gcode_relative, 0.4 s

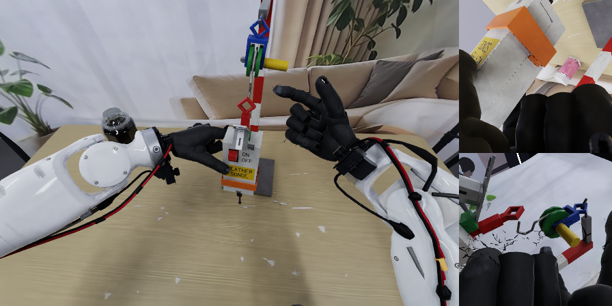R 463 -111 428, 27 53 80, -73 -43 53, 69, tips -15 -99 213, 2 -189 207, -4 -128 129, 4 -129 100, 23 -132 101. L 464 -9 272, -47 -83 -32, 88 -46 -8, 44, tips -27 124 201, -6 176 190, -21 139 96, -6 135 87, 10 128 81. Camera 161 -12 621, 68 1 -74, 0 -100 -1

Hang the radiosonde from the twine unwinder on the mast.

T1 G91 G1 X0.0 Y0.0 Z0.0 A0.0 B0.0 C0.0 S70.5
T2 G91 G1 X16.4 Y-2.9 Z1.2 A-0.4 B-0.5 C0.0 S0.0
